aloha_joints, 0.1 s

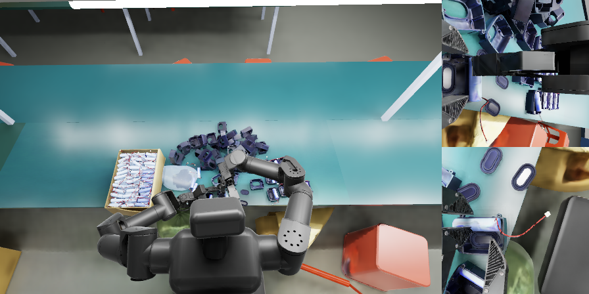R joints -72 -25 94 -83 35 -45 68, 377 -37 55, 0 -1 -100, -33 95 -1, 18. L joints -23 48 -66 -104 29 9 -16, 358 -13 43, 28 -83 -49, -95 -32 -1, 61. Camera -93 -23 1317, 52 0 -86, -1 -100 -1
[-0.408, 0.833, -1.143, -1.806, 0.508, 0.163, -0.281, 0.57, -1.253, -0.437, 1.642, -1.446, 0.616, -0.782, 1.183, 0.16]

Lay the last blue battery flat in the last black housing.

[-0.405, 0.831, -1.147, -1.805, 0.506, 0.167, -0.280, 0.56, -1.252, -0.438, 1.641, -1.446, 0.617, -0.781, 1.183, 0.04]
